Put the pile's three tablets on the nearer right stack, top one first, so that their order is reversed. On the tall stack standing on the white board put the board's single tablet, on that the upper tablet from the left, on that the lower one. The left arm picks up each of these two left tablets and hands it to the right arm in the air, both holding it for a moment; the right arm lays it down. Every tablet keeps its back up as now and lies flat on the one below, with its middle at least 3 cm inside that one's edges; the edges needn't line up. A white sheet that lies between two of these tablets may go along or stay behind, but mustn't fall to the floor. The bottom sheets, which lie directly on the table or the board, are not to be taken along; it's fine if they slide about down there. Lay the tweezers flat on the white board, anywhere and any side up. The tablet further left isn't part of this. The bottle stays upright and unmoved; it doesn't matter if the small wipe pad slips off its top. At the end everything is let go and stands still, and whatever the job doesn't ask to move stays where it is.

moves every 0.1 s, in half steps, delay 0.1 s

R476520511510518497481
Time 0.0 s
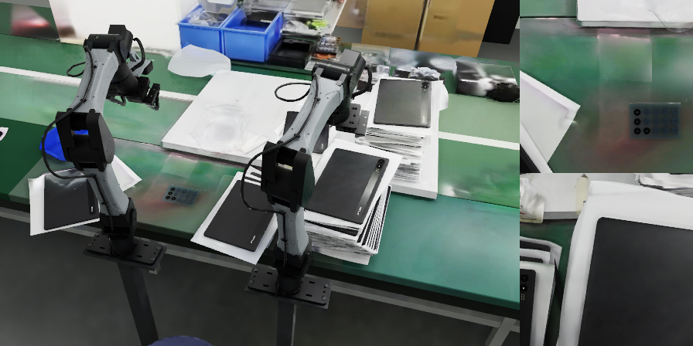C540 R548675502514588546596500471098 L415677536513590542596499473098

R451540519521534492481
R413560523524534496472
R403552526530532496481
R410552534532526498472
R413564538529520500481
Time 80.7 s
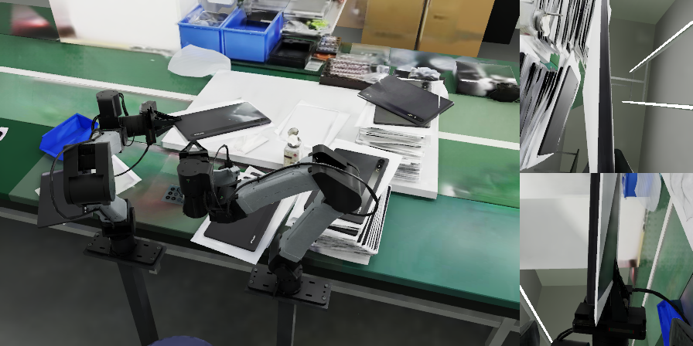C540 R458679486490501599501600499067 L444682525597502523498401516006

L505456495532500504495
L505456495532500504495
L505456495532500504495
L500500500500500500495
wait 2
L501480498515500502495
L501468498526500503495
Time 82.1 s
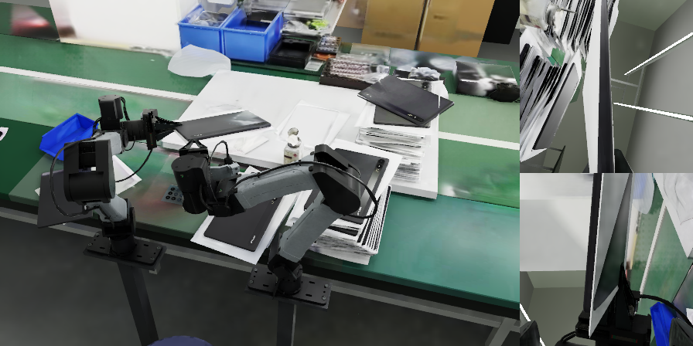C540 R458679490490506599503600495065 L444686525597504523497404527006

R472504559474494495484 L502466499526500503495
R478512558479494491489 L502470499523502502495
R486520556486498493482 L502476499517502502495
R492520554494500500487 L500476500517502502495
R491510536497500503475 L502478499515502502495
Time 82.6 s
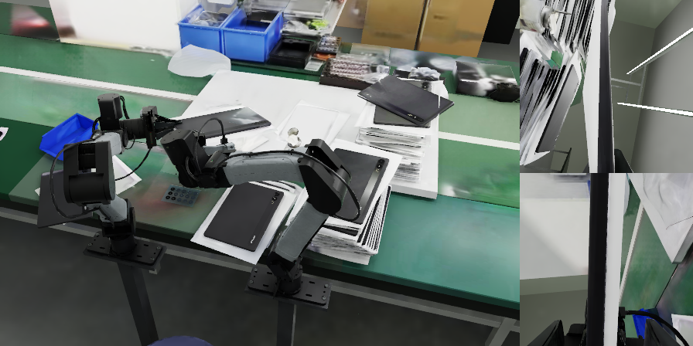C540 R456680503492519598506598481039 L443685525597503523498403522006

R489498520500498506482 L502478499515502502495
R488494507501496504490 L502478499515502502495
R487494506 L502478499515502500495
R489496505 L502476499515502500495
R491496505 L500476500515500500495
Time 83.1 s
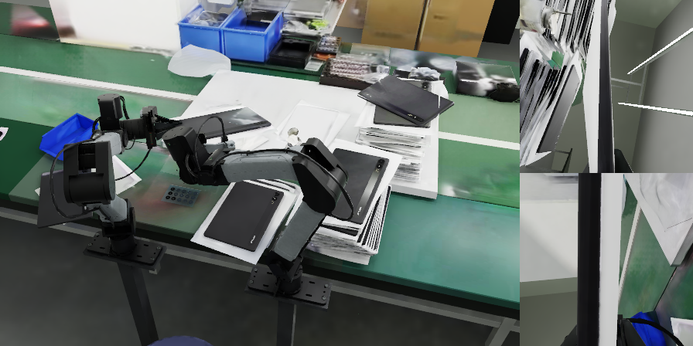C540 R456681506492520598505598481017 L443684525597503523498402521006

R494490502501500504482 L502482499511502501495
R498484501502500506482 L501484498511502501495
R498492499500500500494 L501484498506502500495
R500492500500500500494 L501484498506502500496
R500492500499500498494 L502484499506500500496
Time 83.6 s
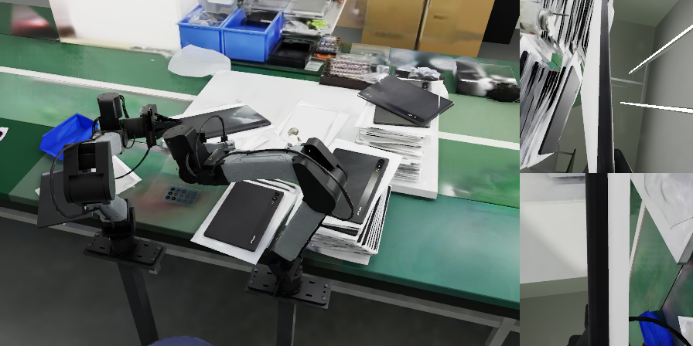C540 R456680506492518598502598482006 L443684525597503523498402519006

R501494502 L500484500506500500496
R504468501505502503495 L499496504502498501521
R511444501508506508495 L499508511498496501521
R510430508512508507495 L498506515507494502540
R510410514520510511495 L497504519513490503525
R530386565526524520495 L474502536522478504514
R548370611535536530495 L452500552528466505500
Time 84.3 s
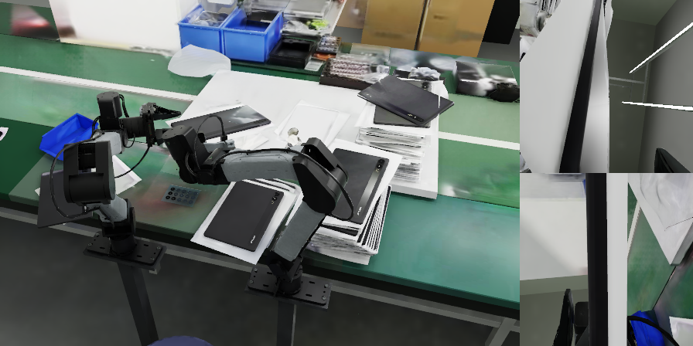C540 R456680507492520598506598481006 L443683525597502524499401515049

R580370652537548529495 L433508559533456508500
R596380659537548523495 L425512559538452511500
R610388647538544519495 L417526562524454512500
R617390636539542514495 L408540568510456514500
R630390623540538512495 L389550573498456515500
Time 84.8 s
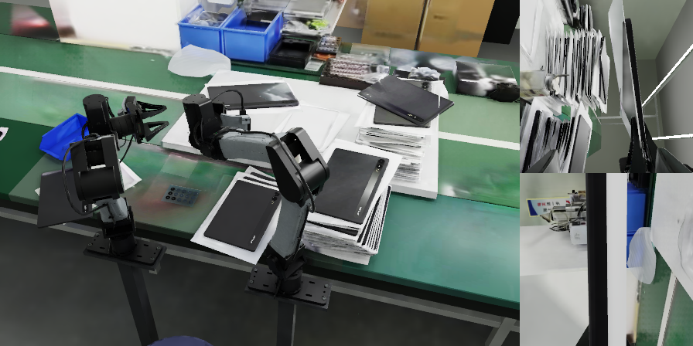C540 R475673536523511597498599490006 L430684534589501546502400497050

R636390615541538508495 L373552575493456519500
R647390599545536505495 L362550558491460519494
R652390590546536500495 L363558539488464518494
R660392573545534498495 L367560513485468514494
R664390562544532494495 L372558495485472512500
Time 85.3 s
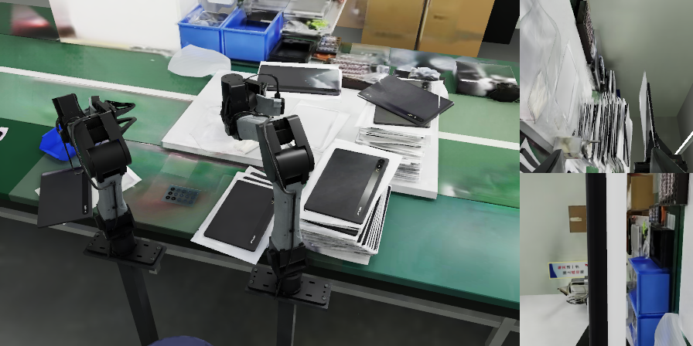C540 R507671558550503587499600498006 L403689547572510569511401502044

R670390546545532492495 L370558479485472512500
R671388535546532488495 L369560467487470512500
R673394520546530486495 L376572446483468513500
R672396510543530482495 L381582433480466511500
R660398494542526480495 L386590413476466513500
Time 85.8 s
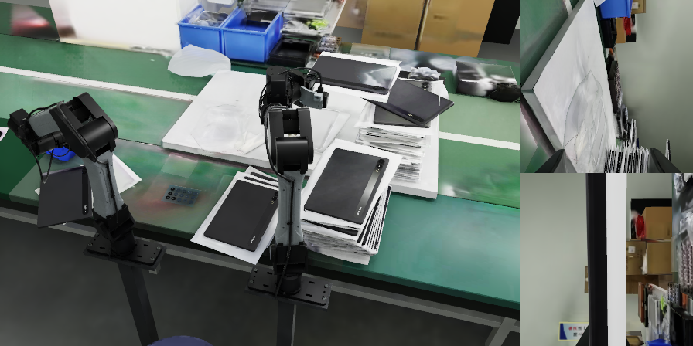C540 R546670567572494569505600503006 L373697543551519584517402512042

R648396487542524478495 L388596399476466511500
R600416486539514481495 L403598383475468507495
R557436489535506482495 L414596372474470505495
R515452496531498483495 L438594359475474500500
R491466505529492484495 L452590353477476498500
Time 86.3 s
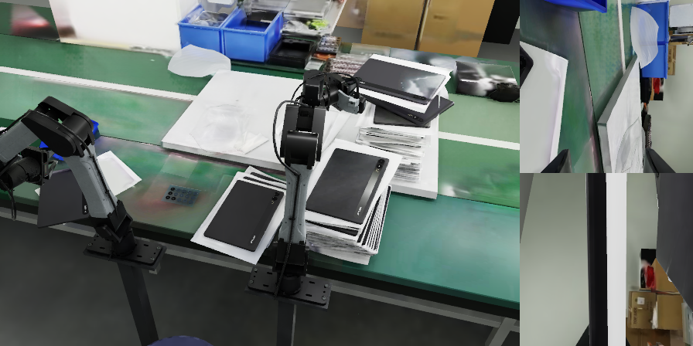C540 R574672564583488554511599506006 L347713522523532592517406528038

R484470502525492487495 L471588346481478493500
R485466500526494489495 L485582345485478490500
R487484506517494493495 L502570369490482486500
R490506509510494497495 L516558398495486483500
R492532510501496502495 L528548451498498484500
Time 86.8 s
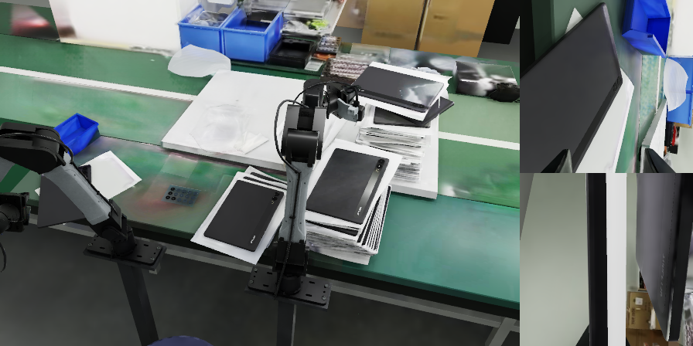C540 R574680565583488554511599505006 L336727491500540592507408540038

R493554514495496503495 L534546487500504485500
R493528512501496502518 L532534504501506487500
R492506510502496499518 L531526508503506487500
R492504510502496499514 L529520507502506485500
R492504510 L529518507502506485500
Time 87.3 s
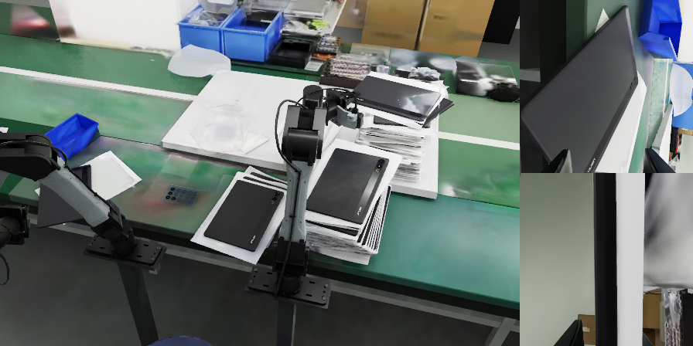C540 R574687565583492555509600501022 L336732486498540591507409540038

R492504510 L529516507502506485500
R492504510 L529514507502506485500
R495500505504498499523 L527508507502504485500
R499498502506502498523 L522502506500504485500
R476496481506504498513 L522502506500504485500
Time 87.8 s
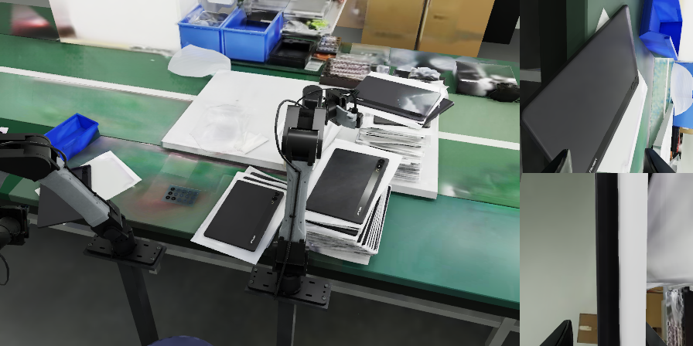C540 R574686565583491555509600502039 L336732486498540592508409540038

R455492462504504499500 L522502506502504485500
R436498453502502499500 L524502506502504485500
R432484448502500499500 L522502506502504485500
R460460459508502498500 L523502508502504485500
R487456468510504499500 L525502508502504485500
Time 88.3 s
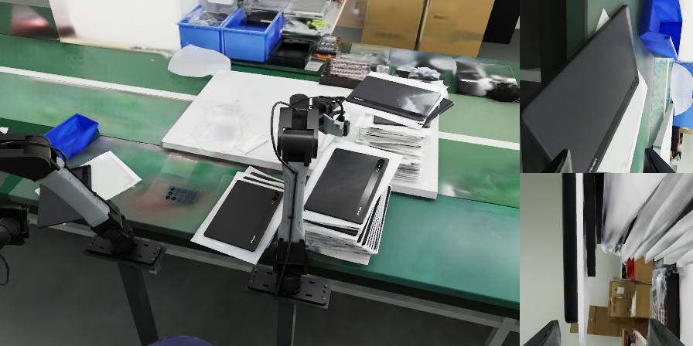C540 R562691561581493558509600499045 L336732486498540592508409540038

R506468484508506500500 L522502506500504485500
R512486491504504499500 L524502506502504485500
R511488493 L524502506502504485500
R511488493 L525502508502504485500
R507490494 L523502508500504485500
